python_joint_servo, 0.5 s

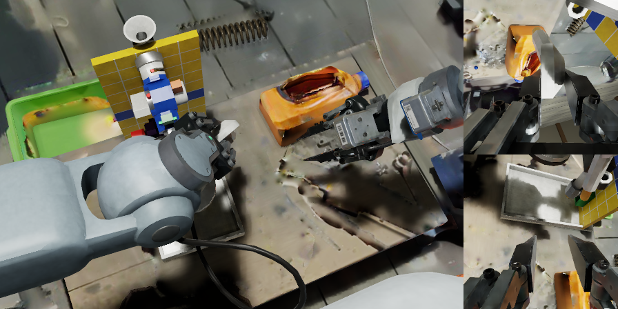R joints 58 -7 -101 124 28 -6 -50, 354 -201 225, 29 62 -73, 94 -2 35, 32. L joints -41 -58 74 -125 75 -46 36, 411 -87 270, 44 -43 -78, 89 31 33, 20. Camera 100 30 984, 35 -15 -92, -39 -92 0
right.servo_j([1.013, -0.128, -1.771, 2.172, 0.485, -0.113, -0.866])
right.gripper.move(0.032)
left.servo_j([-0.710, -1.017, 1.294, -2.177, 1.303, -0.804, 0.627])
left.gripper.move(0.020)

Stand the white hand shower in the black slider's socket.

left.servo_j([-1.005, -1.139, 1.505, -2.141, 1.471, -0.816, 0.369])
left.gripper.move(0.000)
